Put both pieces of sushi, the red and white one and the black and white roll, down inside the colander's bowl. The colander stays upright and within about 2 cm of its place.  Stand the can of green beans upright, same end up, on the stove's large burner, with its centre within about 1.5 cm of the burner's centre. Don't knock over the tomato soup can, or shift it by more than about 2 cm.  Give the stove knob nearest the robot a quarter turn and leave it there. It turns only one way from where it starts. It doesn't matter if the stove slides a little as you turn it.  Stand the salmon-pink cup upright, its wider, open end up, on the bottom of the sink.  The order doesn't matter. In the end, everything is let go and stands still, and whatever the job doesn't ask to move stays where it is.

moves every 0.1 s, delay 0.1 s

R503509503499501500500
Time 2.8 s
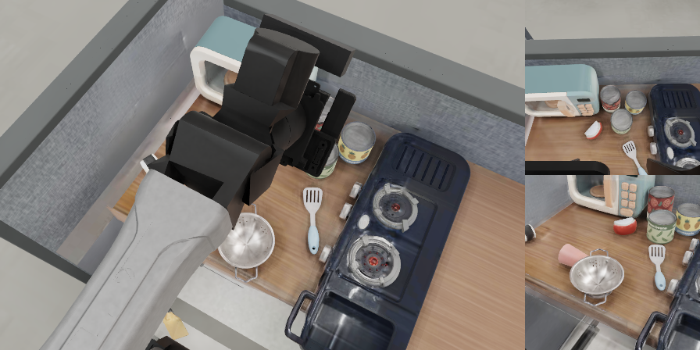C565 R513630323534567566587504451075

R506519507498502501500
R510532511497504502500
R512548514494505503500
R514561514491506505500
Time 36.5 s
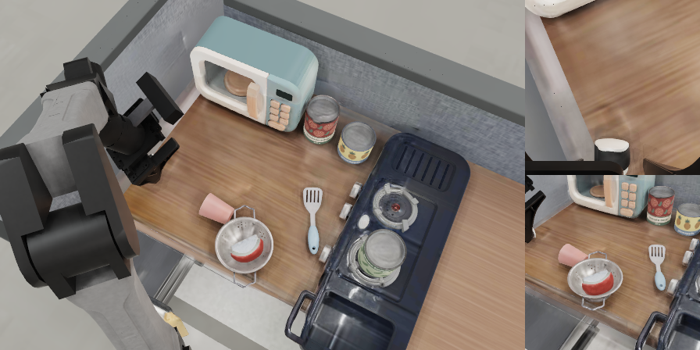C565 R449690337534591522557499418067

R503502503
R502501503500500501460
R501500502500500501460
R500500501500500500460
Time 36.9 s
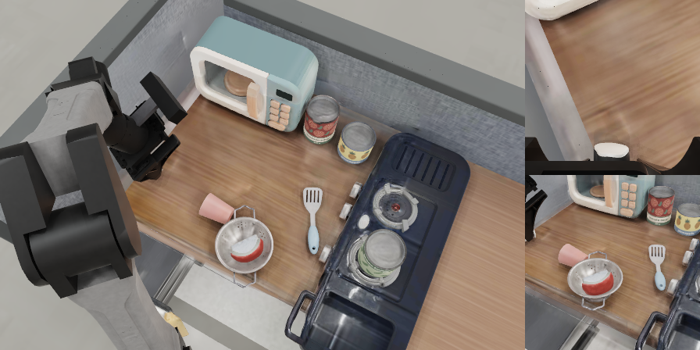C565 R450690337533592522557499418052

R500499501500500500469
R500500501500500500472
R500499501500500500472
R500499501500500500472
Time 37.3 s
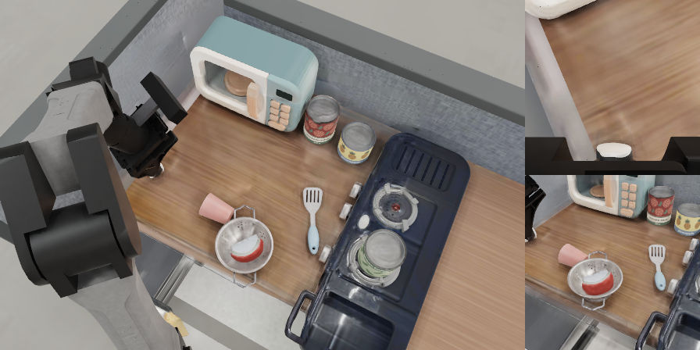C565 R450690337533592522557499418029

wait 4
R500489500
R501479500501499500490
R509463494502493499490
R517449486503487499490
R524448479505481499490
R527458474506477498490
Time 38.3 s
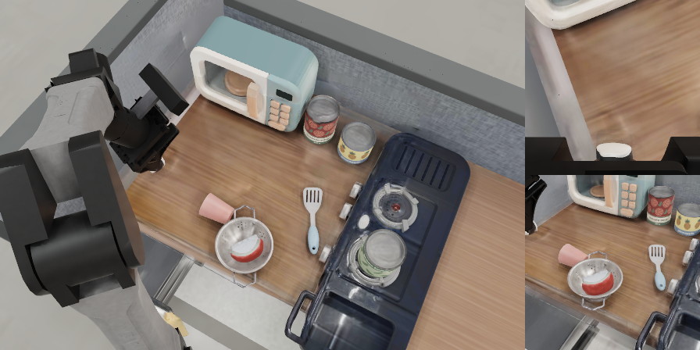C565 R453683338531591527563501422029

R526477472505474497490
R522488477506472497490
R520490483508471498490
R519487487510471498490
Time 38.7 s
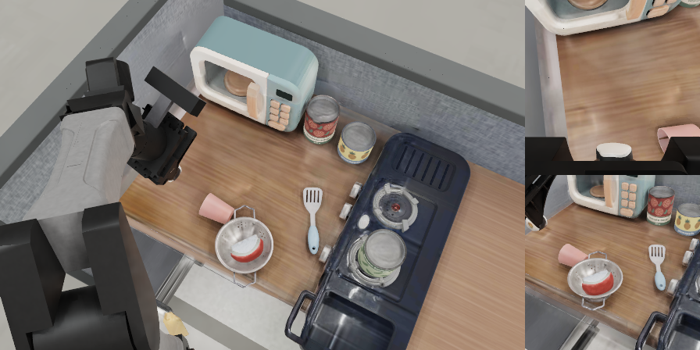C565 R463676328525590535578502438029

R518486491512471498490
R517487491512470498490
R516490489511470498490
R516491488511469498490
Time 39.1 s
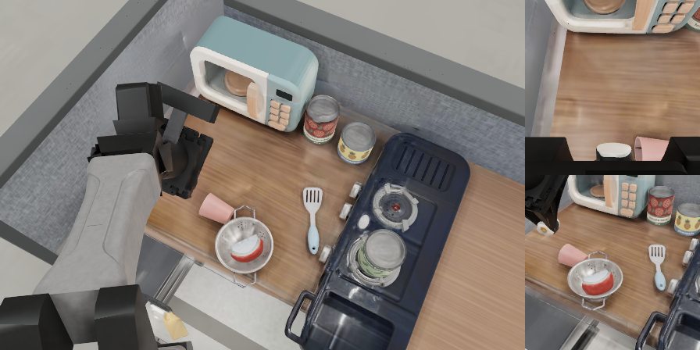C565 R471675324516587546591505459029

R515492487511469498490
R515492487511469498490
R514493486511468498490
R514494485511468498490
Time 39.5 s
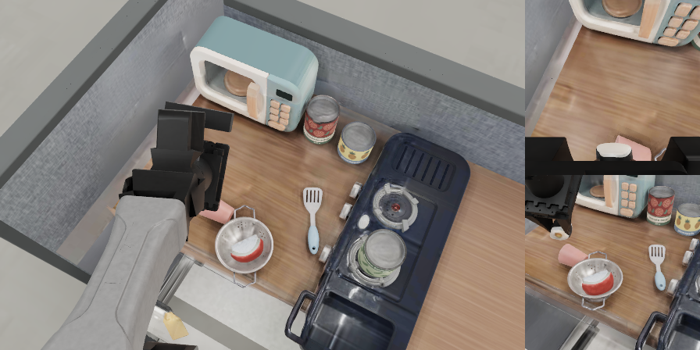C565 R479674319503583555598507483029

R513496484510468497490
R512497483510468497490
R509499483509469497490
R507501480508470498490
